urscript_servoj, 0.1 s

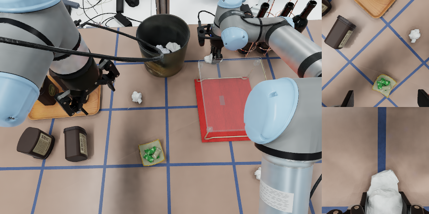R joints 91 -39 61 -115 -91 -90, 796 -225 15, 1 0 -100, 100 0 1, 47. L joints -100 -83 -97 -88 91 -56, 424 173 336, 0 0 -100, 72 -70 0, 87. Camera 183 1 804, 42 3 -91, -1 -100 -4
servoj([1.5838, -0.6724, 1.0719, -2.0089, -1.5826, -1.5626]) # right
rq_move(117) # right
servoj([-1.7379, -1.4531, -1.6882, -1.5397, 1.5832, -0.9759]) # left
rq_move(2) # left

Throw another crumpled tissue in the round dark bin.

servoj([1.5843, -0.6847, 1.0705, -1.9965, -1.5828, -1.5620]) # right
rq_move(233) # right
rq_move(0) # left
